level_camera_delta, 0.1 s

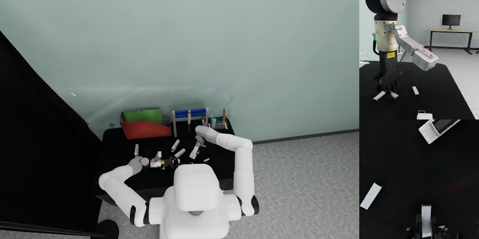R 140 1214 615, 0 100 -1, -86 1 51, 12. L -32 1157 497, 97 18 14, 14 0 -99, 32. Camera 1247, -2 79 62, 100 2 0

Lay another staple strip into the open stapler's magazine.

R500499500500499500495 L500500500500500500501
